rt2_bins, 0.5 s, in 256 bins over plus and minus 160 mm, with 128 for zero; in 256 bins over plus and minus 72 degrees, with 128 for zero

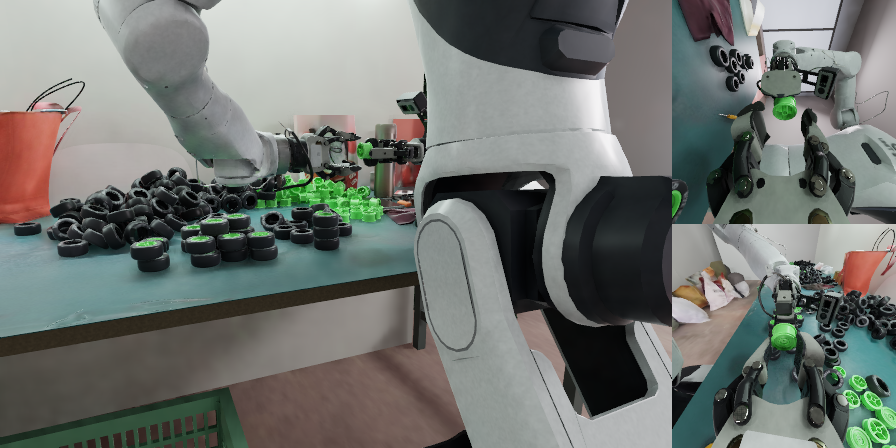R 326 19 181, 0 100 0, 100 0 0, 31. L 326 52 184, 0 -100 0, 0 0 100, 46. Camera -503 471 248, 89 -40 -23, -41 -91 0

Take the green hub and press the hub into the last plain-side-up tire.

0 128 128 128 128 128 128 217 128 120 128 128 128 128 159
